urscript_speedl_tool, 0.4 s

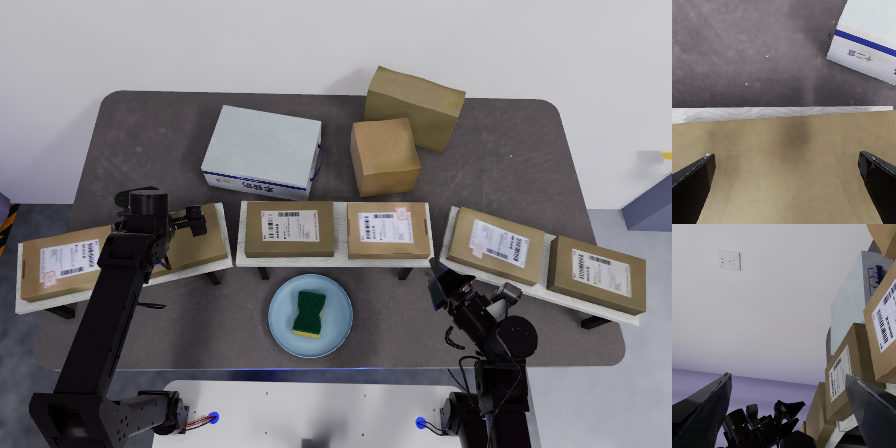R 210 759 265, -59 -1 81, 10 99 8, 73. L -320 850 391, -16 79 59, 97 0 26, 91. Camera 1041, 4 91 42, 100 -4 0

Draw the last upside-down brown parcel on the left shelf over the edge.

speedl(in_tool([0.000, 0.000, 0.000, 0.00, 0.00, 0.00]), a=5) # right
rq_move(52) # right
speedl(in_tool([0.103, 0.000, 0.140, 0.00, -0.01, 0.00]), a=5) # left
rq_move(1) # left
